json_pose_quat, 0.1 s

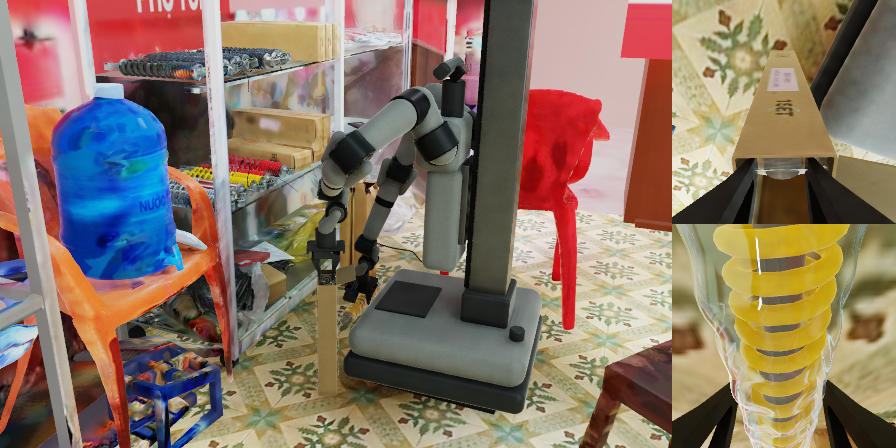R 321 -263 37, 7 -26 -96, 100 -5 8, 53. L 265 188 331, -1 -1 -100, -93 -37 1, 30. Camera -362 1679 1071, 35 -87 -34, -93 -37 0
{"right": {"position": [0.321, -0.263, 0.037], "rotation": [0.118, 0.723, 0.677, -0.065], "gripper": 0.053}, "left": {"position": [0.265, 0.188, 0.331], "rotation": [0.005, 0.828, -0.560, 0.000], "gripper": 0.030}}

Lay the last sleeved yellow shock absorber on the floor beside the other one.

{"left": {"position": [0.265, 0.187, 0.328], "rotation": [0.002, 0.831, -0.556, -0.003], "gripper": 0.027}}
